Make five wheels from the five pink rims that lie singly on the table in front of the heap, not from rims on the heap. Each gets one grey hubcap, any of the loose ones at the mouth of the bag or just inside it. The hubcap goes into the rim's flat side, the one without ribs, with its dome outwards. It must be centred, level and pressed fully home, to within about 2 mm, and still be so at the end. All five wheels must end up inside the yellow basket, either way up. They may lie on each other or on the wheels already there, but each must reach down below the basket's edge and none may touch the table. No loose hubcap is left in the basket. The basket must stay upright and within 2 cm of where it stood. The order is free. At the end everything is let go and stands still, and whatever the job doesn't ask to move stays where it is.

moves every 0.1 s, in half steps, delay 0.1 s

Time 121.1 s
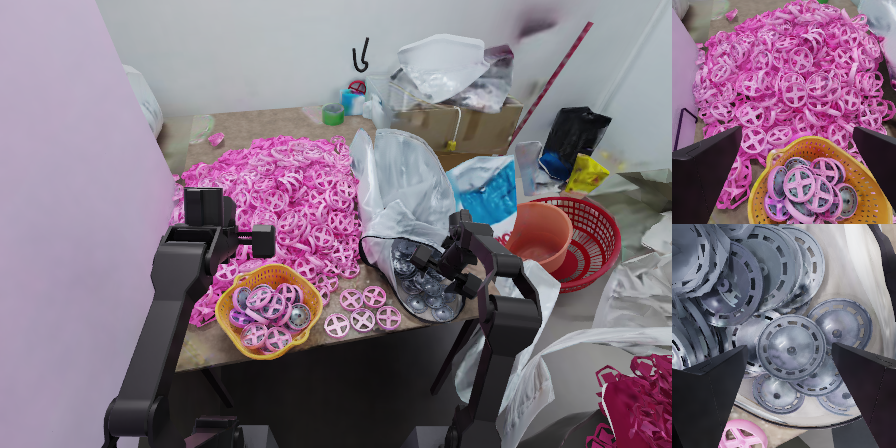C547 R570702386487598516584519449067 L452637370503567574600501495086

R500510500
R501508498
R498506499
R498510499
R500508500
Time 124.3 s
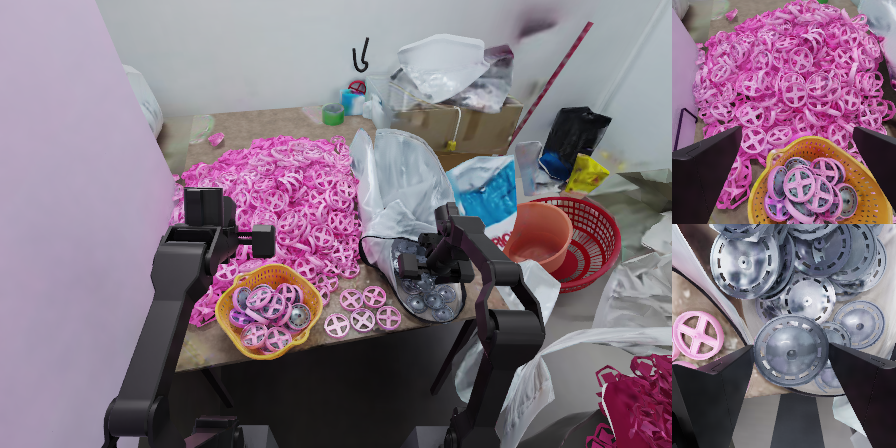C547 R561692380487598516599513501056 L452637370503567574600501495086

R480504495501488498500
R429514481503458495500
R374528457505424489500
R343538434508402488500
R349542417511398487500
R377536414510412489500
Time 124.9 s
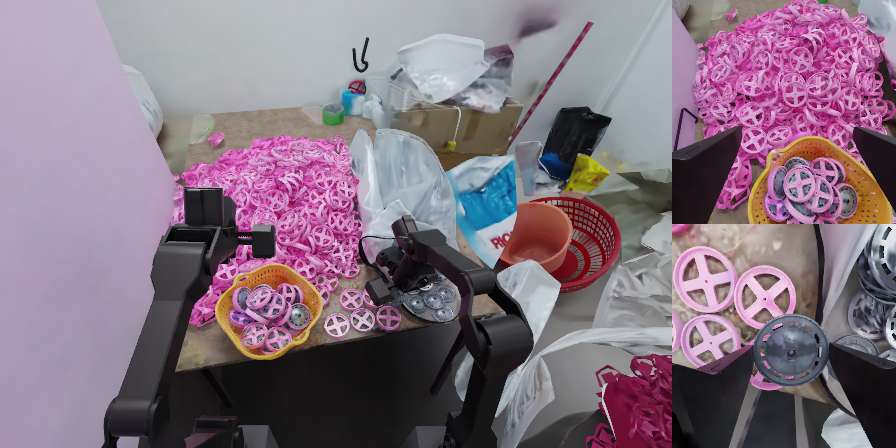C547 R536698369485598512584506553056 L452637370503567574600501495086

R425524439505442494500
R470508475504476497500
R495500496
hold
hold
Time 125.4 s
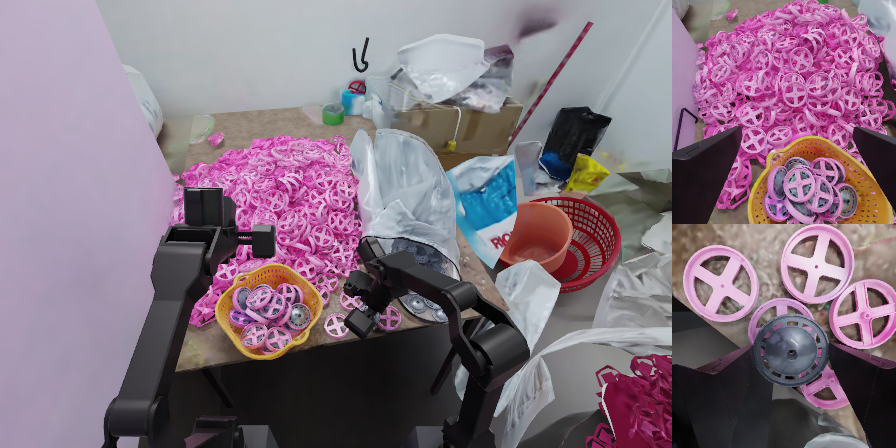C547 R524701359484598511561501579056 L452637370503567574600501495086

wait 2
R493506501498500499500 L505510498492510512489
R487516500497500496500 L510520494485518522489
R483518503495500496500 L513524491483524527500
R483518503495500496500 L513524491483526527500
R490516502 L512524493481528526500
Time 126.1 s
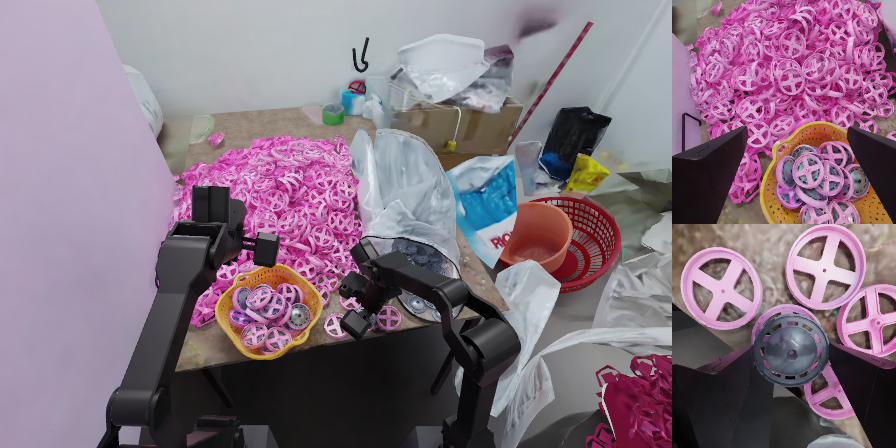C547 R522704359487599509561501579056 L453640368502574567597514481076

R497514501 L512526493481526526500
R500510500 L512524493482526524500
R500504500 L512524493482528524500
R500500500500500500514 L511524492481530522500
R500500500500500500508 L512524493481530522500
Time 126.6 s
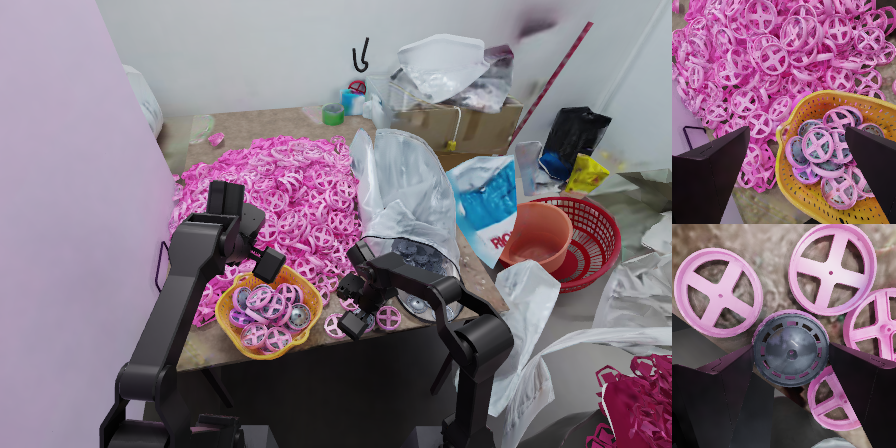C547 R521706359487599508561501579059 L455646366500584554585528455074

R498488499 L512524493482528518500
R501476498 L512522493485526517500
R500476500 L507516495489520513500
R499488502500500500460 L507516495487524514500
R501498503500500500460 L510520494483528516500
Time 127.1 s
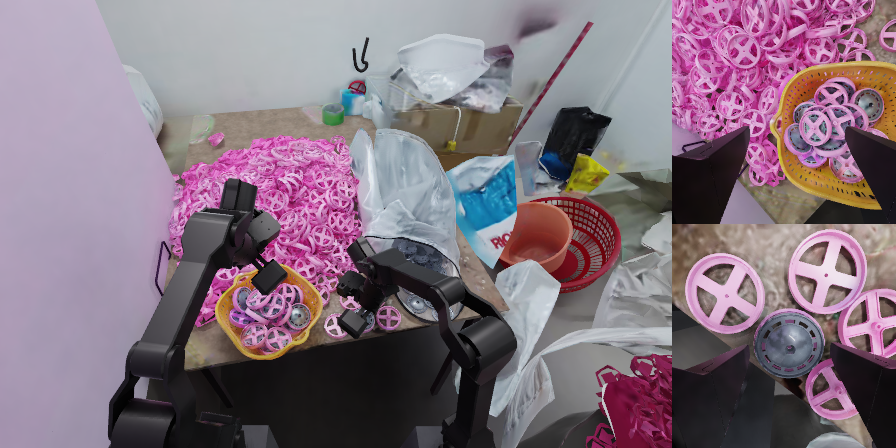C547 R521703359487599508561501579056 L458651364498591542568532434074

R501498503500500500462 L513524491483534516500
R500500500500500500484 L513526491481534516500
R500500500500500500505 L512524493482534514500
L512524493482536514500
R499510502 L512524493483536512500
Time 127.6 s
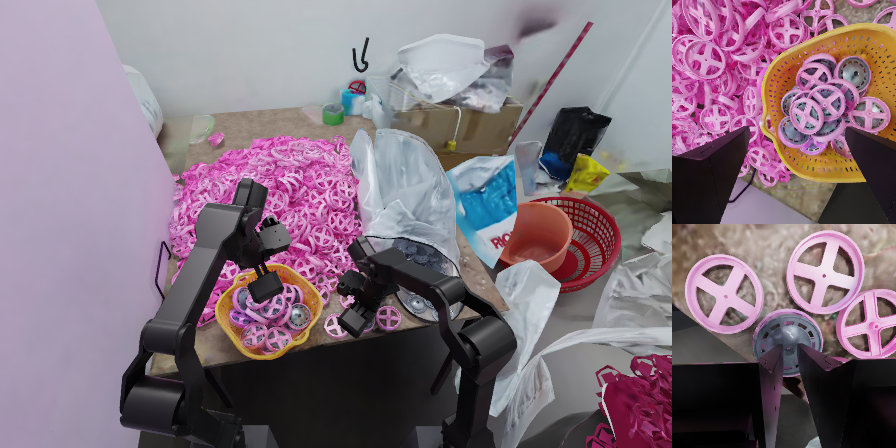C547 R521703359488599508562501579011 L460656362496596529542528413074

R500524500 L513524491481534511500
R500518500 L509514495488520506500
R500514500 L509514495488522506500
R500518500 L510518494486530506500
R501512498 L512522493483536507500
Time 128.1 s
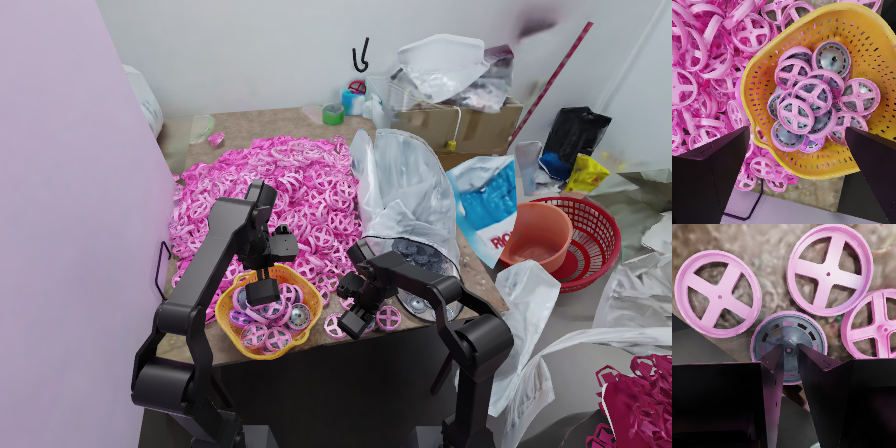C547 R521706359487599509561501579010 L462661361496598518518518403074

R501508498 L513524491483536507500
R501482498498500499513 L507490495489522504500
R502456496498500499513 L503454499496508500500
R540440510501484498540 L543434503508516497500
R576436526505466498540 L582436500512528497500
